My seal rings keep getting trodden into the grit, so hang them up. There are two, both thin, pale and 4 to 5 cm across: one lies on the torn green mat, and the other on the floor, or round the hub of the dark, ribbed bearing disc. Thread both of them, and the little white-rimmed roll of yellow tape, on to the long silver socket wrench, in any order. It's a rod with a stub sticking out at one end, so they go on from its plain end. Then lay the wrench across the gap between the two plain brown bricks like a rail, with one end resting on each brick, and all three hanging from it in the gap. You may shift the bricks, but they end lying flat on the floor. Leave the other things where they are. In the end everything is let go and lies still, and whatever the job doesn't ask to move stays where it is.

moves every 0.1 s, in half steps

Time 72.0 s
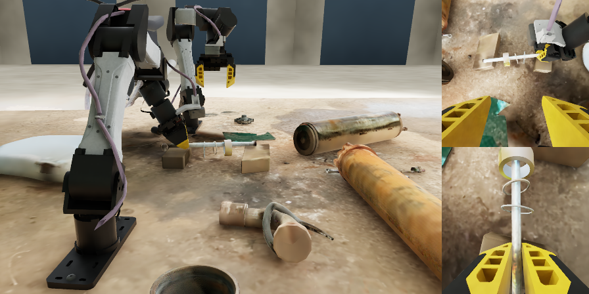C516 R478570492550586507513501401010 L497533524500580440400499499066

R527524485492506481491
R527530482490504482491
R526532481490504482491
R524530479487504482491
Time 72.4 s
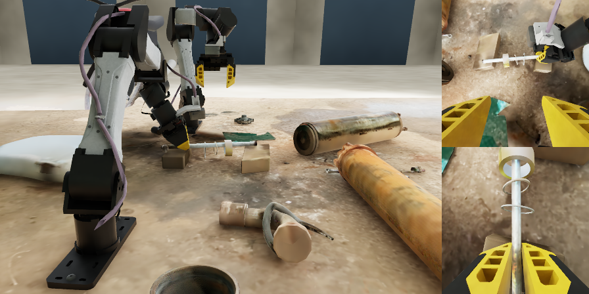C516 R478571493551586509512503401010 L497533524500580440400499499066

R523526478487504482491
R523524478486502483491
R523524478486502483491
R523524478489502483491
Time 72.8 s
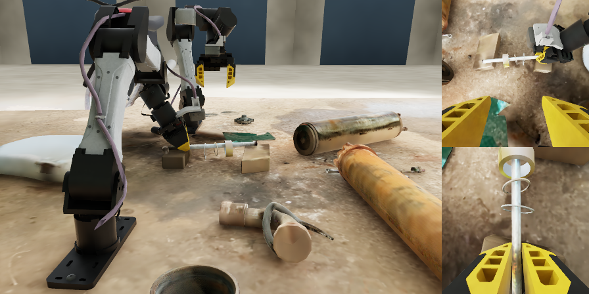C516 R479572493552585508512502401010 L497533524500580440400499499066

R522520479489502483491
R520520478488502486491
R520520478488502486491
R520520478488504486491
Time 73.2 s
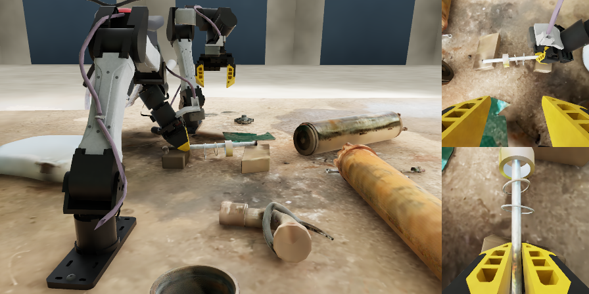C516 R479572493553585508512502401010 L497533524500580440400499499066

R519518479490504488491
R520520480488502489491
R519520479488502489491
R519518479488502489491
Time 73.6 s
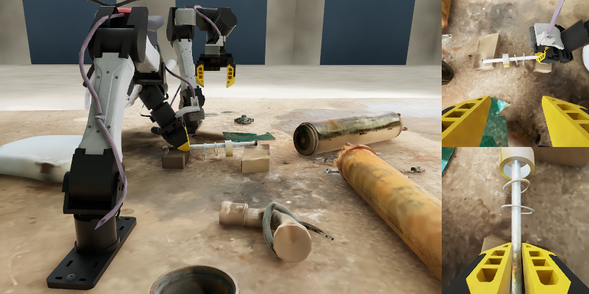C516 R479572493553584509512502401010 L497533524500580440400499499066

R519518479489504491491
R519518479489504491491
R519518479489502491491
R519518479489502491491
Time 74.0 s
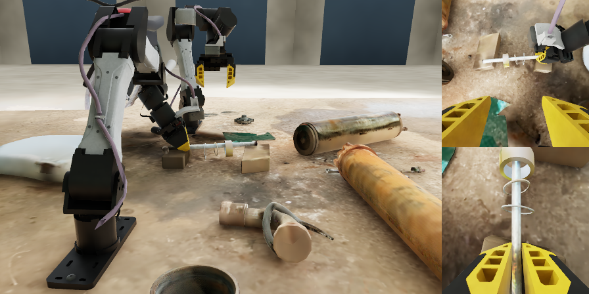C516 R479572493554584509512502401010 L497533524500580440400499499066

R519518479488502492491
R519518479488504492491
R519518479489504493491
R512504490492502496491
R506492495494502500491
R511492491493502498491
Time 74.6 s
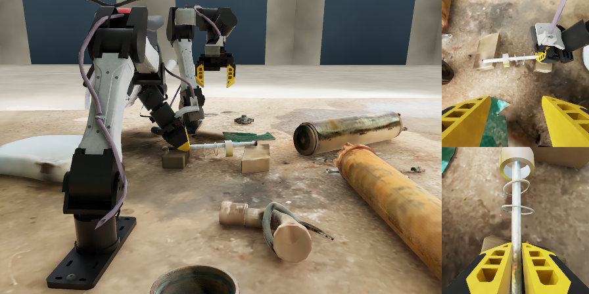C516 R479572493555583508512502401010 L497533524500580440400499499066

R517492489493502498491
R520492486492502499491
R520494486493502498491
R519498489494504500491
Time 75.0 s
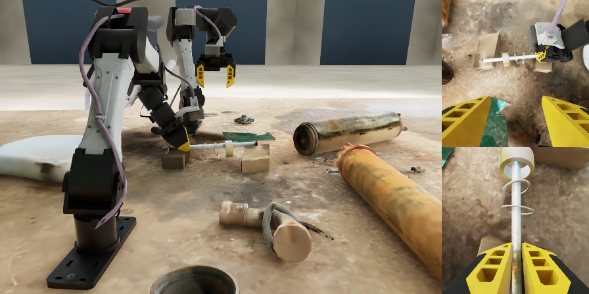C516 R479572492555583507513500401010 L497533524500580440400499499066

R519502492496504498491
R519506492496504498491
R518506490496504498491
R518506490496504498491
R518506490494504500491
R519506489494504500491
R518506490496504498491
R518506490496504498491
R518506490496504498491
R516506491496504498491
R516506491496504498491
R516506491496504498491
R516506491496504498491
R516504491
R516506491496504498491
R516506491
R513504494496504498527
R512504495496504498527
R509496498497504500519
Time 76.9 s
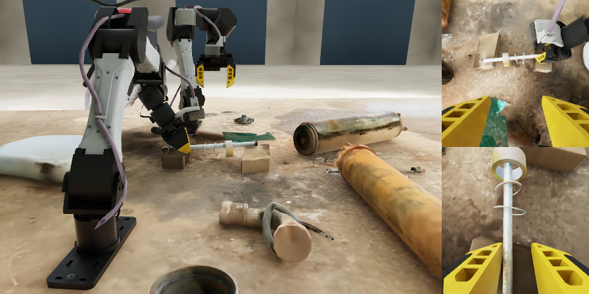C516 R479572490555583503512495401035 L497533524500580440400499499066

R507490512
R503468513
R498446513506502500500
R484408509510502499500
